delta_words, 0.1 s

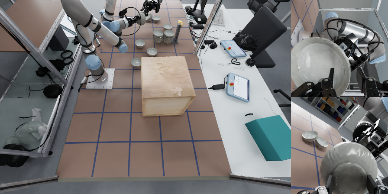R -65 675 1207, 57 26 78, 68 -68 -28, 56. L -25 639 1262, -59 3 -81, -2 -100 -2, 39. Camera 997, 1 88 48, 100 -2 0

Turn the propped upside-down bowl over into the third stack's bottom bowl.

R right 0 close 40 L left 2 near 3 tipaway 0 close 39
